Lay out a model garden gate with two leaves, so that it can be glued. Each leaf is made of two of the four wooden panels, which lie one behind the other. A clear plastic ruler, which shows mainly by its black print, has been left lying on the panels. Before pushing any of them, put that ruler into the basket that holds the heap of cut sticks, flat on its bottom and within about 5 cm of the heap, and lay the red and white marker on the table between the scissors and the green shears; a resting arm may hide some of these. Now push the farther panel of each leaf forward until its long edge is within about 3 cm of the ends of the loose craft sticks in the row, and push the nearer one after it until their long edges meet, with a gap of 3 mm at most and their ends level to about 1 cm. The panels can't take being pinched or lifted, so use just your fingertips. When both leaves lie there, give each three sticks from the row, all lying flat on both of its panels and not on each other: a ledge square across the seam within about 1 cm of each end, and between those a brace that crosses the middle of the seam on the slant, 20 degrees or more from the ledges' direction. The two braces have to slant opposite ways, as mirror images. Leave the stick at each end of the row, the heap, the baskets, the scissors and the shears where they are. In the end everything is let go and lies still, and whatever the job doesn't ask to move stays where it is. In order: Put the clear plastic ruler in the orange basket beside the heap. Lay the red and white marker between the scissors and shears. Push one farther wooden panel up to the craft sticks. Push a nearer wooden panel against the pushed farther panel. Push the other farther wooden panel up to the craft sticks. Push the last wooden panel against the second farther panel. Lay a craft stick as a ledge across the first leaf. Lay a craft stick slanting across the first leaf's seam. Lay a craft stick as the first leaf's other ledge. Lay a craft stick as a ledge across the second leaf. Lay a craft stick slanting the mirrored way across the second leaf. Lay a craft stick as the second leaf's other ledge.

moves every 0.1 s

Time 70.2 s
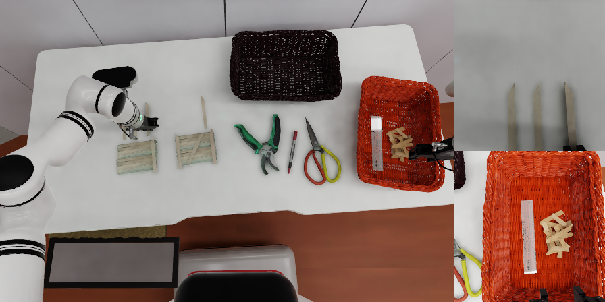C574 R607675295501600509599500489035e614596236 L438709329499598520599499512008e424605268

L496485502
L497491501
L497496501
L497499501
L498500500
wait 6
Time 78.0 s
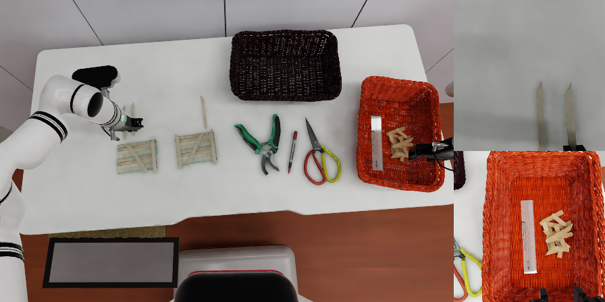C574 R607675295501600509599500489035e614596236 L428705325498598520599500511008e413601264

L483494459501500500500
L478497449501499501500
L477503446
L481505451500499500500
L487510467
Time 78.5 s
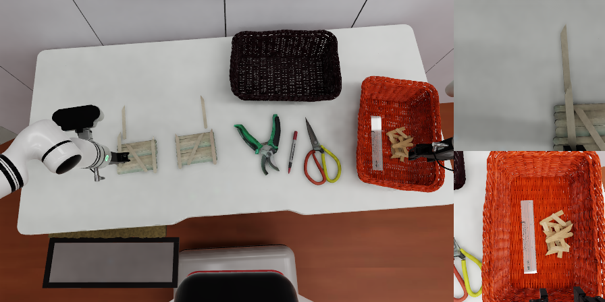C574 R607675295501600509599500489035e614596236 L421706302497598520599500514008e396594253

L492514481
L498512493
L502510495
L503506499
L502503499
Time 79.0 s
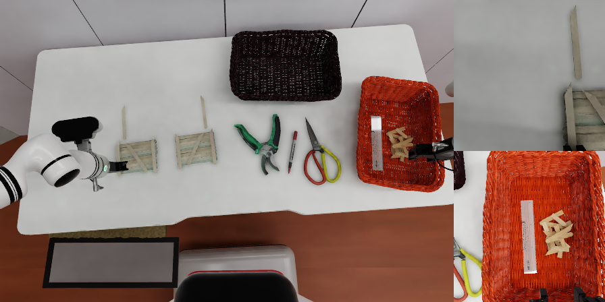C574 R607675295501600509599500489035e614596236 L419710299497598520599500514008e394596251

hold
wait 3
L501501500500500500506
L501500500500500500506
hold
hold
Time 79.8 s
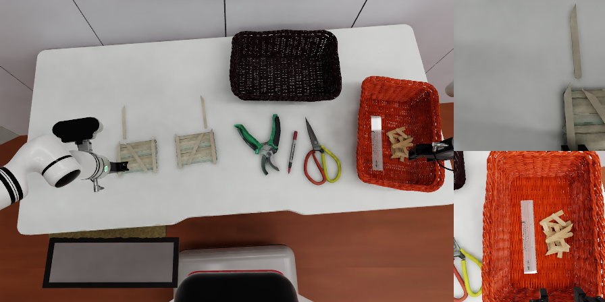C574 R607675295501600509599500489035e614596236 L420710299497598520599500514013e394595251

hold
hold
L499488499500500500531
L498476498500500500531
L487463493501500500521
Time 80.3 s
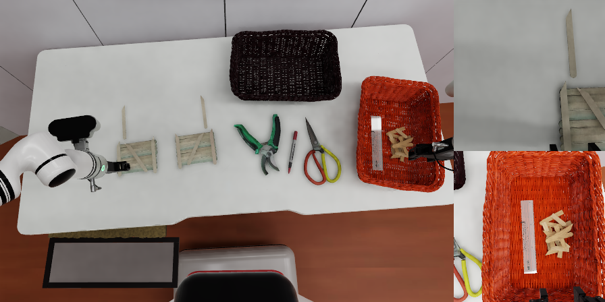C574 R607675295501600509599500489035e614596236 L420706298497598520599500513039e393593251

L476457485501500500505
L468455480
L467455479
L474465485
L480475490
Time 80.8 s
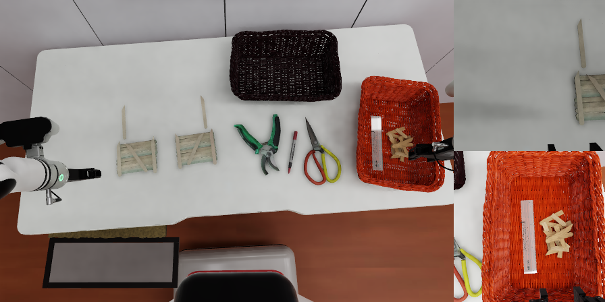C574 R607675295501600509599500489035e614596236 L409686289498598521599500513043e386573238

L491488495
L496496499
hold
hold
hold
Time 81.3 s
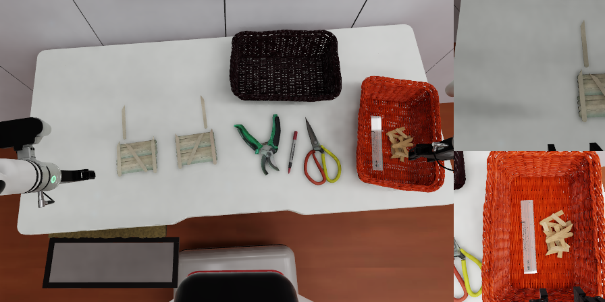C574 R607675295501600509599500489035e614596236 L407683288497598521599500513043e385571235

hold
hold
hold
hold
hold
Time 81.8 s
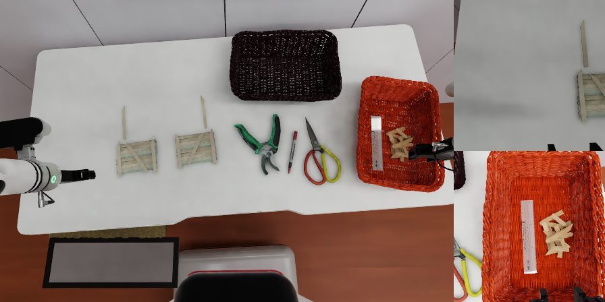C574 R607675295501600509599500489035e614596236 L407683288497598521599500513043e385571235

hold
hold
hold
hold
hold
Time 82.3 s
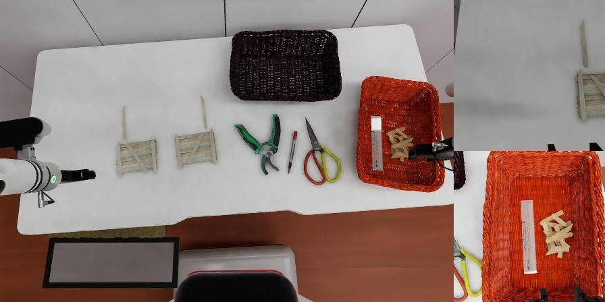C574 R607675295501600509599500489035e614596236 L407683288497598521599500513043e385571235

done
